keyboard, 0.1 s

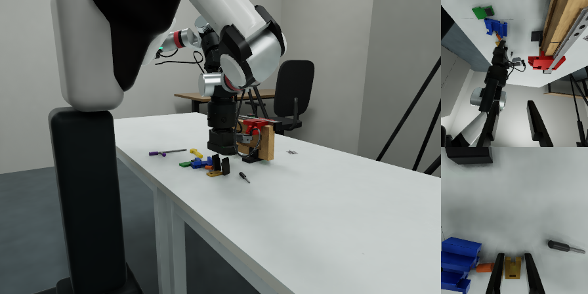R 3 313 959, 15 98 11, 58 0 -82, 32. L 15 52 1130, 18 82 -55, 86 14 49, 40. Camera 328, 0 25 97, 100 0 0

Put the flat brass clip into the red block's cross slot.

R> x1
